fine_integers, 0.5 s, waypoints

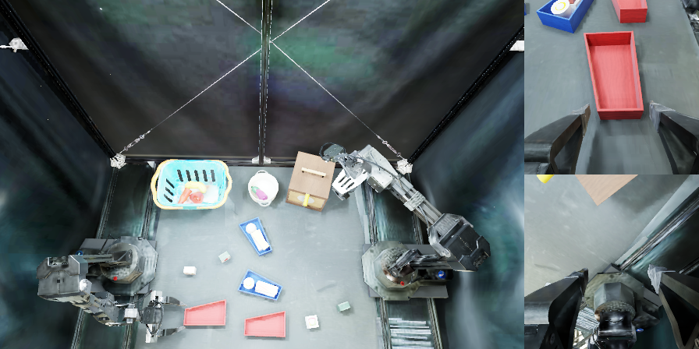R 208 -282 253, -2 -3 -100, 67 -75 1, 61. L -164 251 33, 2 -89 -45, -100 -2 1, 62. Camera -222 7 1252, 43 -1 -90, 1 -100 2
20835,-28186,25277,29183,11116,-507,6144,-16404,25135,3335,15661,-15208,9552,6151

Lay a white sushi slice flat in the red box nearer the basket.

20836,-28192,25248,29182,11099,-522,6173,-20704,26244,7187,16724,-14996,6043,6179
